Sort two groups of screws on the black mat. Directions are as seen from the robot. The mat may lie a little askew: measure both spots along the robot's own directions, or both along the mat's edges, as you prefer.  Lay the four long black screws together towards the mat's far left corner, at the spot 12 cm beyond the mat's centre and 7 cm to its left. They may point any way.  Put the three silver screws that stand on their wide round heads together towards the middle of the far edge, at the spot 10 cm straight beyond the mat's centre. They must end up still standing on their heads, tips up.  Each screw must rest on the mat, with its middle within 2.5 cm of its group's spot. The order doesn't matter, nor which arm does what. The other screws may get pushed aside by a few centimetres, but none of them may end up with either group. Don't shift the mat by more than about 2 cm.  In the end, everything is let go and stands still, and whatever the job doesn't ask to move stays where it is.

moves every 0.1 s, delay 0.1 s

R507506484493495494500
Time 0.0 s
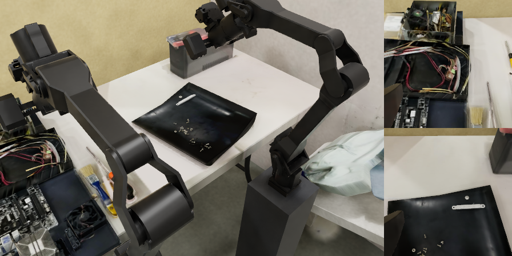C539 R504611472453567557576497565085 L421604396449561560577501564086

R514513469487490487500
R518514461484487484500
R519515461484487484500
R511508477491492491500
R504503492497498497500
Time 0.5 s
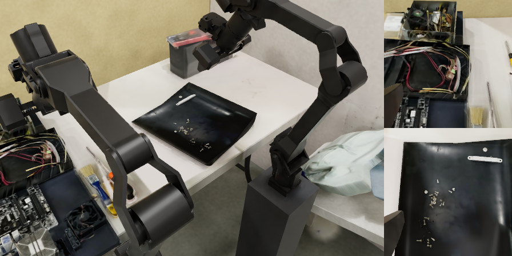C539 R512617455463587531562498579085 L421604396449561560577501564086

R499499501
hold
hold
hold
hold
R499507499499497498460
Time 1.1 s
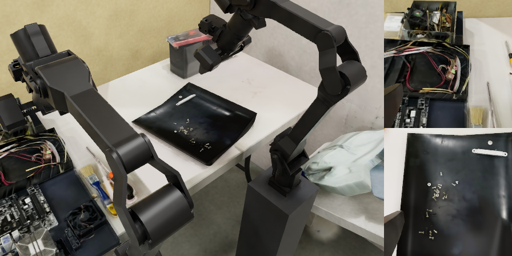C539 R511617455462587532562498578085 L421604396449561560577501564086

R499515497499495497460
R497527494498491494460
R496535493497488492460
R495544491496485490481
R495550490495484489493
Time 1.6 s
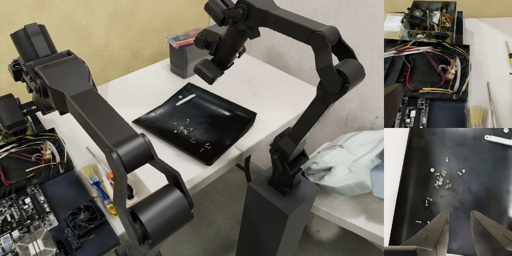C539 R511631452468592523548496587002 L421604396449561560577501564086

R495554489495482488507
R494556489495481488500
R494555489496481488500
R495553489496482488500
R496546490496485489500
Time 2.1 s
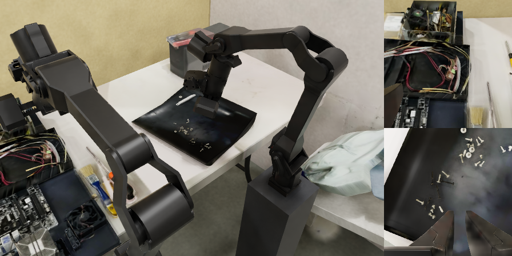C539 R509658446483598506517497598009 L421604396449561560577501564086

R496540492496487491500
R497530494498490493500
R498523495498492495500
R499512498499496498500
R501504500
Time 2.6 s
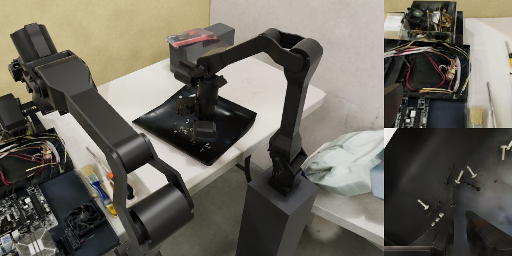C539 R508672443493600500501500600009 L421604396449561560577501564086

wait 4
R499501499
R498503499
R497504499
R497504500
R497504499500499499500
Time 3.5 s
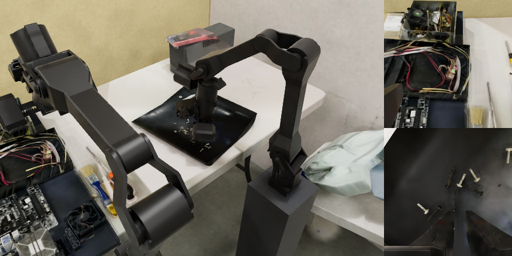C539 R507673443493600500501500600009 L421604396449561560577501564086

R498504498
R497503499
R499503499
R499504500
R499504500
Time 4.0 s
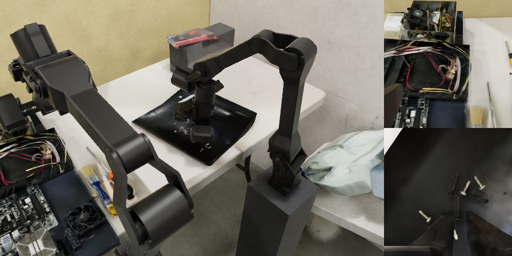C539 R506674442493600499500501600009 L421604396449561560577501564086

R500505500
R500505499
R499505500
R500504500
R500503500
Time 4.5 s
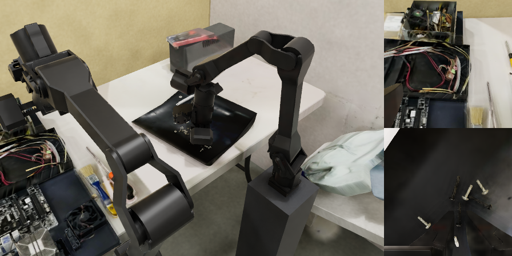C539 R506676442493600499500501600009 L421604396449561560577501564086

R500504500
R500504500
R500504500
R501504500
R501504500
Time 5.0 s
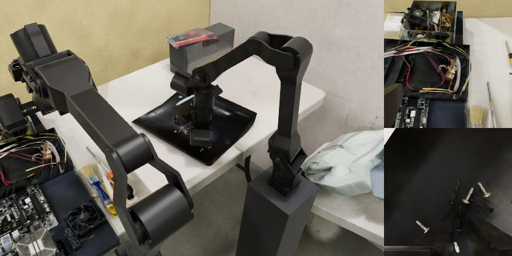C539 R506678442493600499500501600009 L421604396449561560577501564086

R500503500
R500500500
R500500500
R500500500
R500499499
R501498499
hold
R500500500500500500491
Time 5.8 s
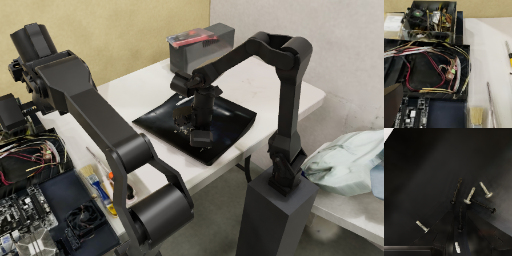C539 R506678442494600500500500600009 L421604396449561560577501564086

R500501501500499501491
R500500501
hold
R500495500
R499491500
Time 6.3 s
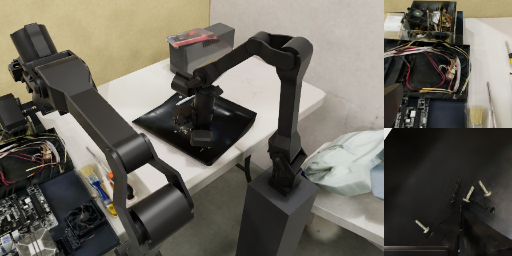C539 R506678442493600500499500600001 L421604396449561560577501564086

R499488500
R500487500
R500491501
R500497501
hold
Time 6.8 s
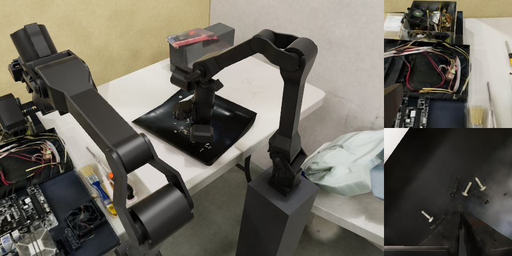C539 R506673442493600499499501600001 L421604396449561560577501564086

hold
R494497506500503500499
R488494510500506500499
R478493519500512500499
R471494524500515500499
R464495531501519500499
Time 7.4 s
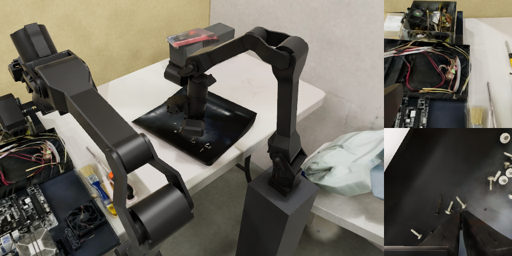C539 R498671448493600501513500599001 L421604396449561560577501564086

R461497534500521500499
R459500535500522500499
R459502535500522500499
R463504532500519500499
R467505529500517500499
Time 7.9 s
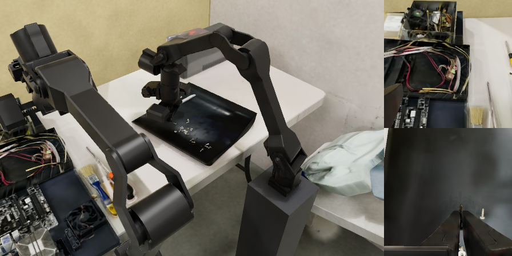C539 R477672466495600504548499588001 L421604396449561560577501564086

R475506521500513500499
R482507516500510500499
R491505508500505500499
R497501503
R500500500
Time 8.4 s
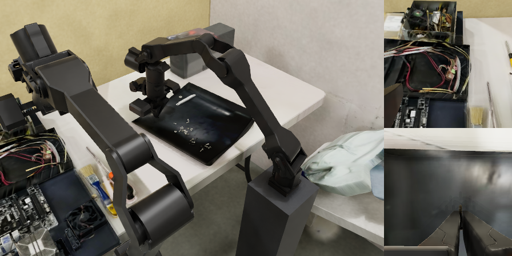C539 R469675472497600505560498580001 L421604396449561560577501564086

hold
R500502500
R500504500
R501505499
R500504500
R500503500
R500502500
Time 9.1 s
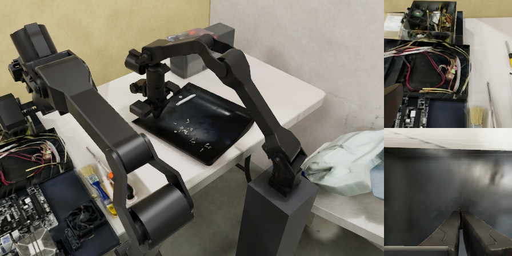C539 R470677472497600505560498580001 L421604396449561560577501564086

R500503500
R500504500
R500503500
R500504500
R500504500
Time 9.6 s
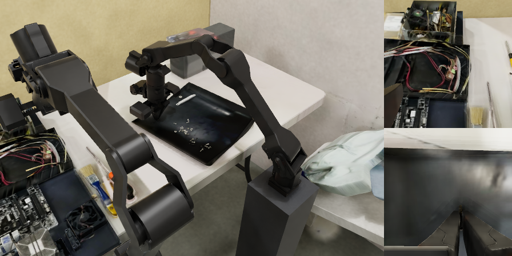C539 R470678472496600505560498580001 L421604396449561560577501564086

R500503500
R500500500
R500500500
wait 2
R500500500500500500514
R500500500499500500508
R500500500499500500506
R499498500500500501495
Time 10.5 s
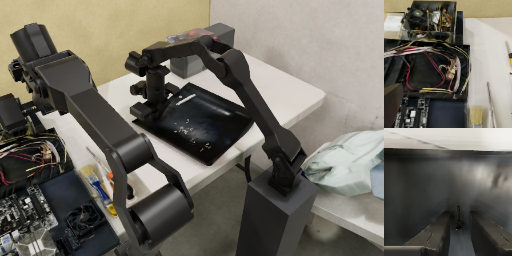C539 R470679472497600504560498580003 L421604396449561560577501564086

R500495500500500500506
R500491500
R505487494500498500500
R512485489500496500500
R520488481500493500500
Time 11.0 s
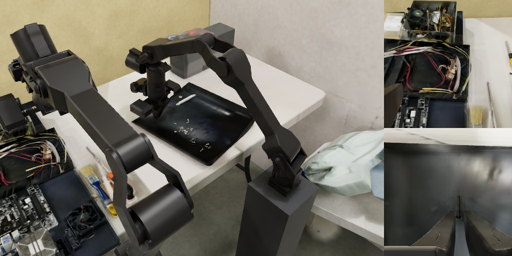C539 R472674470497600505558498581007 L421604396449561560577501564086

R526492475500492500500
R532497469500490500500
R534497465500488500500
R537500463499487500500
R537502463499488500500
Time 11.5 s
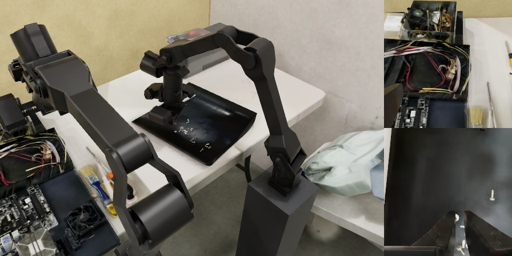C539 R487671455496600504542499591007 L421604396449561560577501564086

R533504467500489500500
R529506470500490500500
R522507477500492501500
R517508483500494500500
R508504492
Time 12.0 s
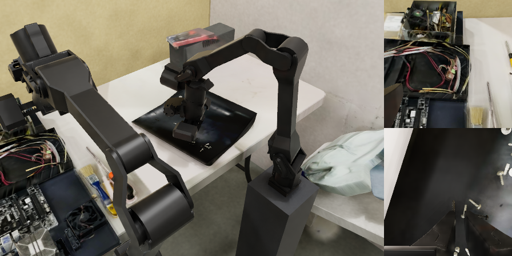C539 R501673441494600503528499596007 L421604396449561560577501564086

R502501497
hold
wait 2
R496504502
R491509503
R493511503
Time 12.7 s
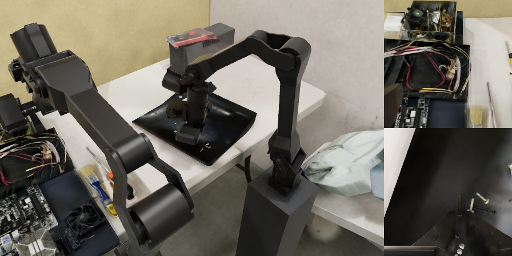C539 R500675441495600502526499597007 L421604396449561560577501564086

R496510501
R499507500
R500505500
R500502500499501500493
R501502500499501500493
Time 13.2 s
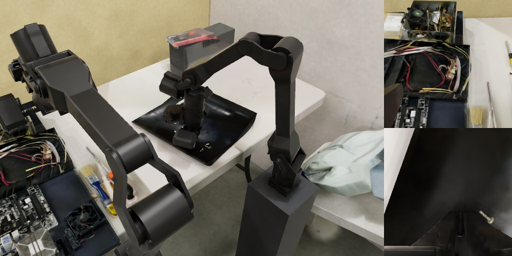C539 R499678441494600502526499597001 L421604396449561560577501564086

hold
R500500499
R500496499
R500491499
R500488500
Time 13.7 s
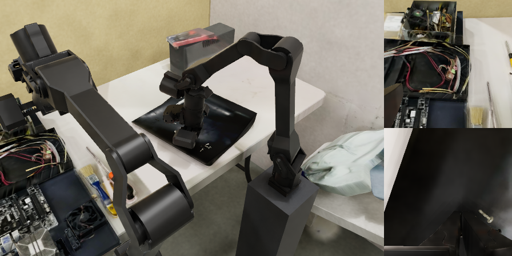C539 R499677441495600502527500596001 L421604396449561560577501564086

R500486501
R500491500
R500497500
hold
hold
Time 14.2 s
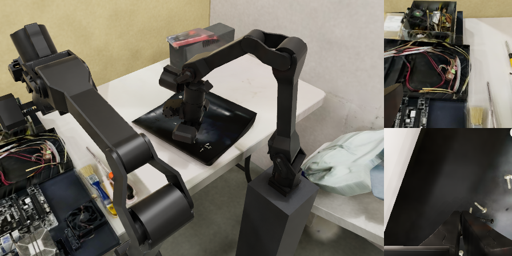C539 R499673442494600502527500596001 L421604396449561560577501564086

R494497508500502500499
R487494516500505500499
R477494529500509500499
R471496537500512500499
R465498545500514500499
R463499547500515500499
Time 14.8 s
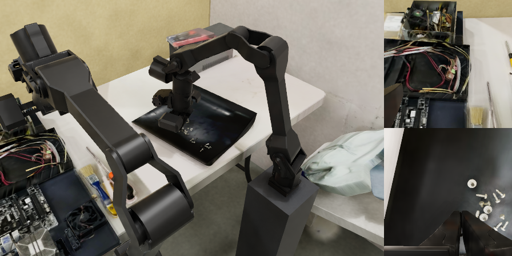C539 R486672456495600503542500591001 L421604396449561560577501564086

R464503545500514500499
R466504543501513500499
R475507533500510500499
R482507524500507500499
R491509512500504500499
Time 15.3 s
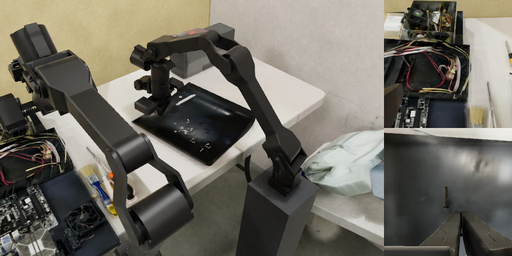C539 R472675475496600504559499581001 L421604396449561560577501564086

R497510504
R500508500
R500505500
R501503500500500500514
R500501500500500500509
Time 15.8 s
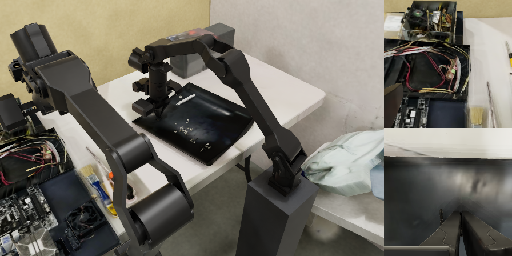C539 R471678476496600504560499580002 L421604396449561560577501564086

R500500500500500500507
R500499500500500500495
hold
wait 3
R500496500
R500491500
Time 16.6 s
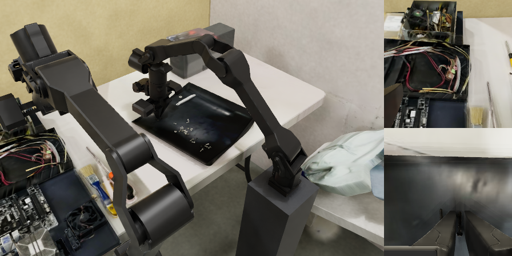C539 R471678476496600504560499580007 L421604396449561560577501564086

R505487495500507500500
R511485490500514500500
R520489481500525500500
R526493475500533500500
R531497470500542500500
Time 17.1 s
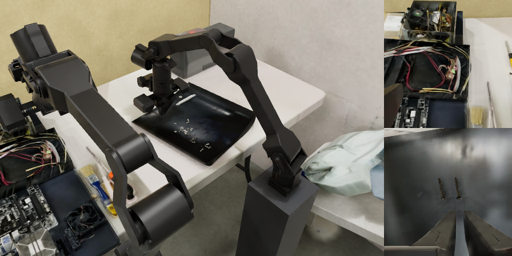C539 R477672469498600506581498558007 L421604396449561560577501564086

R535498466500546500500
R537501465500547499500
R537503465500548500500
R533505468500544500500
R530506471500539500500
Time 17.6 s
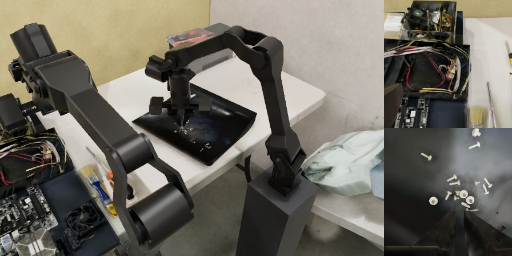C539 R494671454506600507598496481007 L421604396449561560577501564086

R522507479500528500500
R516508484500522500500
R508505492500511500500
R503502497500503500500
hold
